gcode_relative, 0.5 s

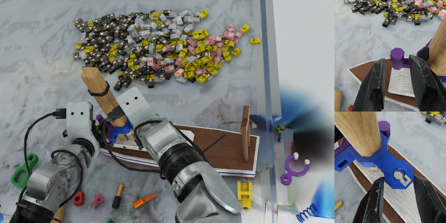R 366 42 103, 54 46 -70, 65 -76 0, 30. L 372 146 111, 87 9 -49, 6 -100 -6, 23. Camera 0 -198 717, 53 25 -81, 14 -97 -21

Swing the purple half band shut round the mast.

T1 G91 G1 X0.0 Y0.0 Z0.0 A0.0 B0.0 C0.0 S0.0
T2 G91 G1 X-34.2 Y1.4 Z18.3 A2.8 B-3.7 C-4.1 S23.4
